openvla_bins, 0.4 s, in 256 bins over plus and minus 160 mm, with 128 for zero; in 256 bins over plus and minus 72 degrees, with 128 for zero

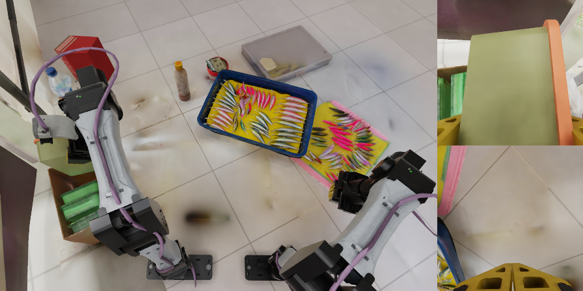R 318 135 668, -16 24 96, -30 91 -28, 0. L -374 2 604, -77 41 49, -30 -91 30, 56. Camera 854, 0 -46 -89

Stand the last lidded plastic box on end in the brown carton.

128 128 128 128 128 128 0 118 133 128 128 121 124 96
